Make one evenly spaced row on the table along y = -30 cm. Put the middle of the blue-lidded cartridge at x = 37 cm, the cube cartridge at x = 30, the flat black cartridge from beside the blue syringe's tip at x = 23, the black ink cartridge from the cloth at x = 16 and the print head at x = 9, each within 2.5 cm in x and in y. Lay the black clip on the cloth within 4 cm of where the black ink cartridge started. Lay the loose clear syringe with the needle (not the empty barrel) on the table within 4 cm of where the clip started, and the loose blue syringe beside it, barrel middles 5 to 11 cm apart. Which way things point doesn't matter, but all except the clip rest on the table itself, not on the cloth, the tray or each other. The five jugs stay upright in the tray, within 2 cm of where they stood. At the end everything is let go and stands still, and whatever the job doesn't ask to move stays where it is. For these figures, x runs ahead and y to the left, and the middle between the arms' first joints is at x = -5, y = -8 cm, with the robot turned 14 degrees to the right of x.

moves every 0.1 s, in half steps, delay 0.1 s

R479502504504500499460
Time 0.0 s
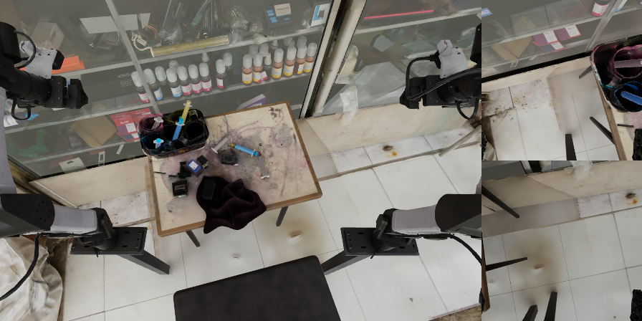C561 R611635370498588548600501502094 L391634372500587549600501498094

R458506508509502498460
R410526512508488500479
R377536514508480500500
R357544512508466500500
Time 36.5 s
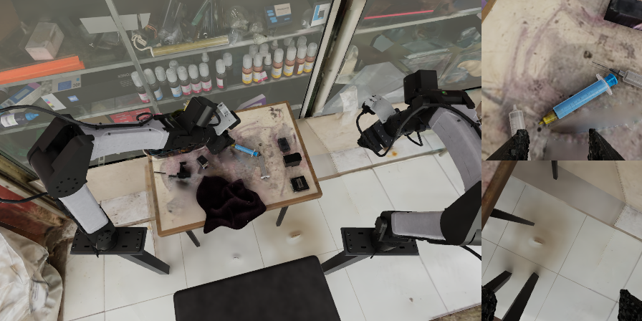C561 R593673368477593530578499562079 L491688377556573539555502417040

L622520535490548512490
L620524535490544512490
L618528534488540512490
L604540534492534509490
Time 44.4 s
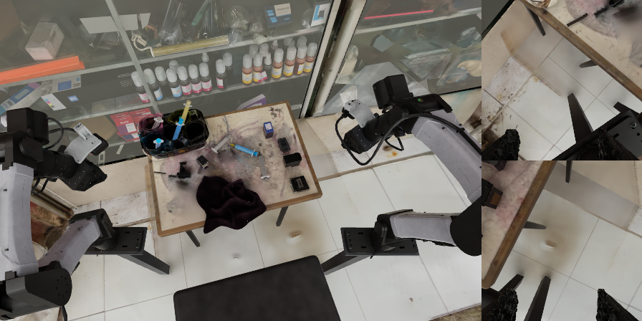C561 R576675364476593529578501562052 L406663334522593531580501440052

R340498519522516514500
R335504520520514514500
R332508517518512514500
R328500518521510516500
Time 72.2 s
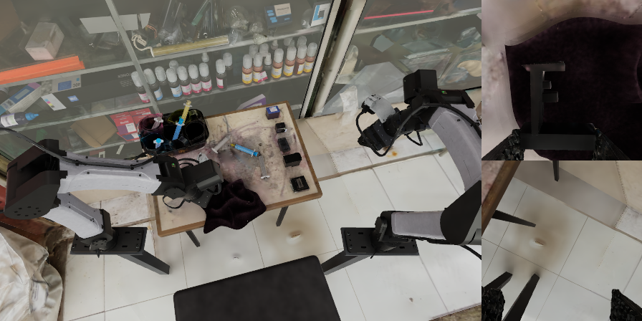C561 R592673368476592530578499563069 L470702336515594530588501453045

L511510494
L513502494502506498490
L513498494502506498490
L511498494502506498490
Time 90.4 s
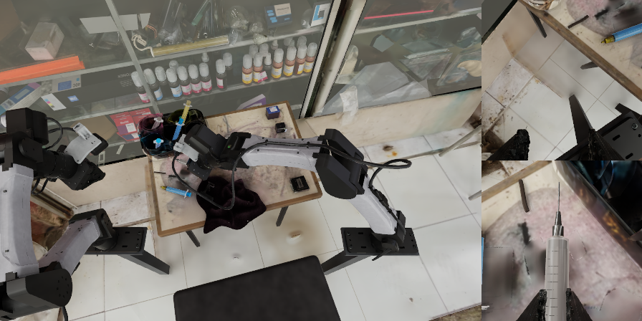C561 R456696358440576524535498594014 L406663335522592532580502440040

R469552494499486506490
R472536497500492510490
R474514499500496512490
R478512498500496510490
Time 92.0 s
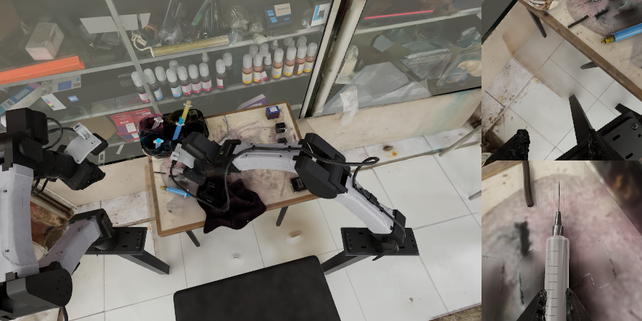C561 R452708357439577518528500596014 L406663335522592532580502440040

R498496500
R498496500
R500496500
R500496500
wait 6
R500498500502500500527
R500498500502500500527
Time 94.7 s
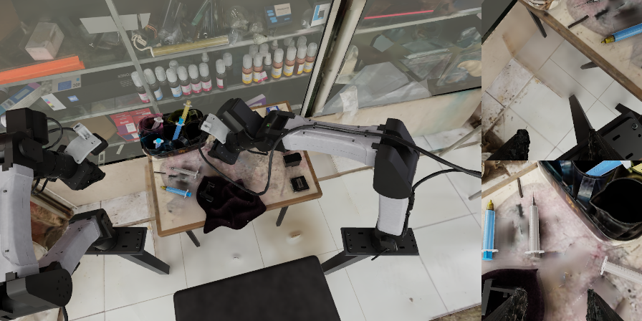C561 R482675359440576524538500593040 L406663335522592532580502440040

R692492510495530483500
R697488504493528482500
R700496499490528478500
R700508495486524475500
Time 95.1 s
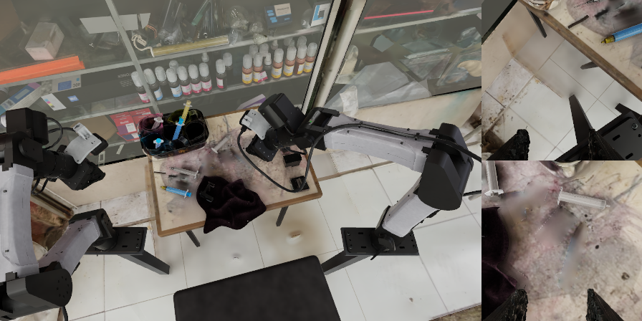C561 R510674362448580530551501586040 L406663335522592532580502440040

R700516487485520473500
R699520480483516472500
R694520473480512474500
R685520470480508478500
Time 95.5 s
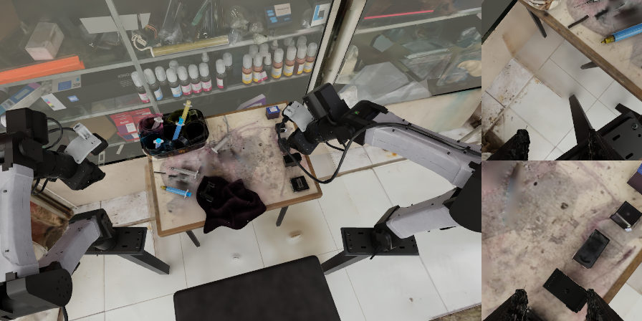C561 R540673366461585535564498577040 L406663335522592532580502440040

R679520467477504481500
R673520465477502483500
R665518466476500487500
R641512465479500492500
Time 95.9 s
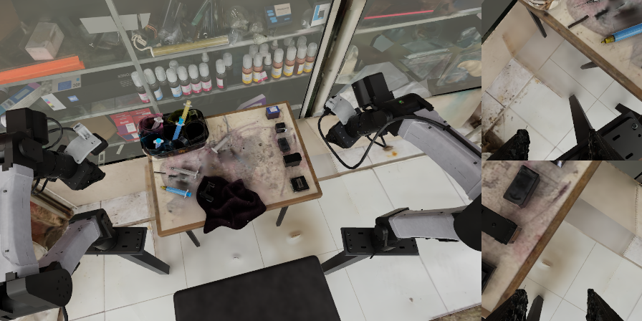C561 R570673370473590534573496568040 L406663335522592532580502440040

R618504469484500497500
R578494474490500500500
R554488484493502503500
R521490484495498503500
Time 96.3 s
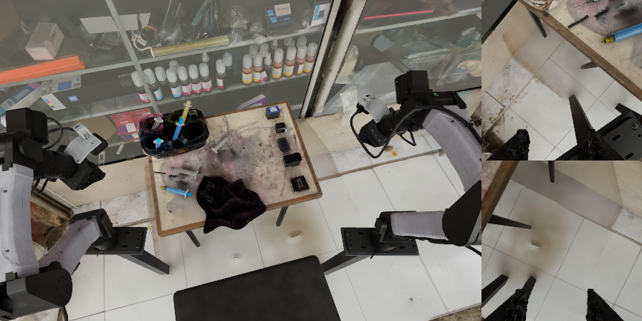C561 R592674370479592533579496561040 L406663335522592532580502440040

R502496480493496505500
R492502476491496504500
R492502476491496504500
R492502476491498504500
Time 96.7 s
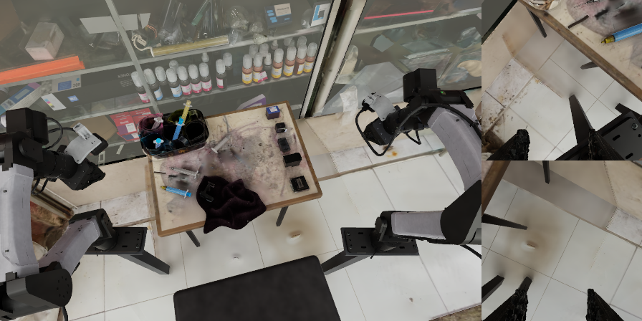C561 R594673371479592534579495562040 L406663335522592532580502440040

R492502476491498504500
R494502478491498504500
R497500485493498503500
R498498491
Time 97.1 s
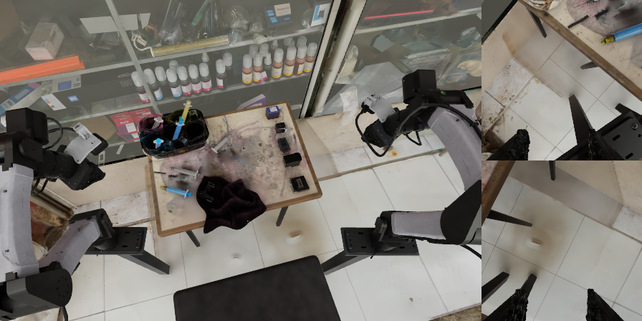C561 R593673369478593531578498563040 L406663335522592532580502440040

hold
hold
hold
hold
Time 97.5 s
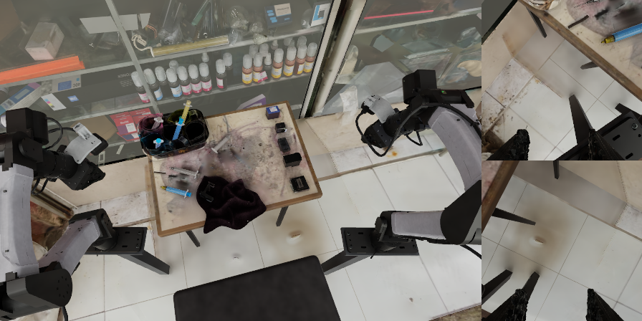C561 R593673368477593529578499563040 L406663335522592532580502440040

hold
hold
hold
hold
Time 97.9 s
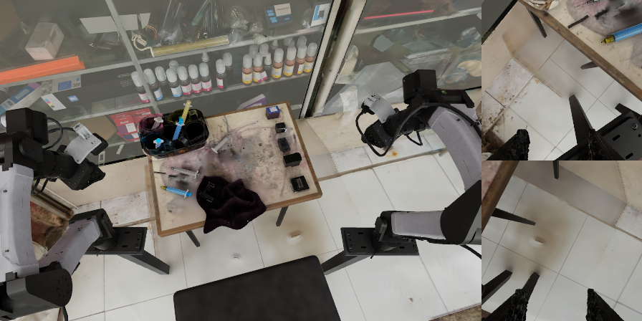C561 R593673368477593530578499563040 L406663335522592532580502440040

hold
hold
hold
hold
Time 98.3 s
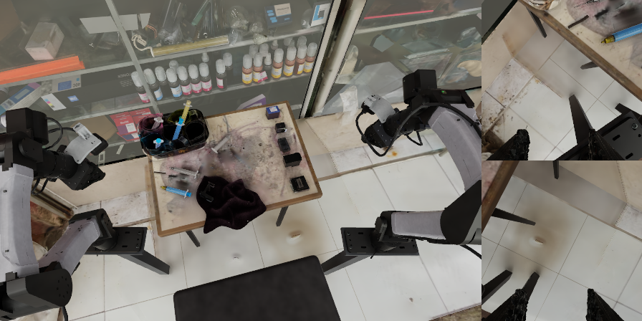C561 R593673368477593530578499563040 L406663335522592532580502440040

hold
hold
hold
hold
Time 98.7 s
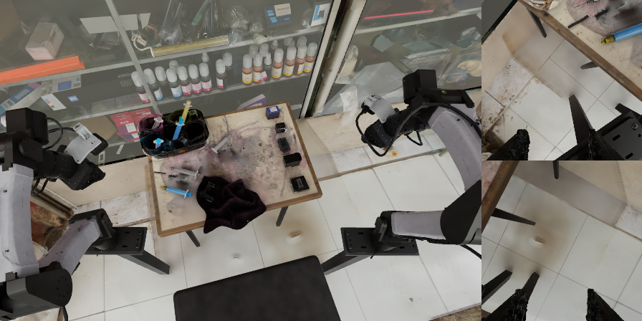C561 R593673368477593530578499563040 L406663335522592532580502440040

done
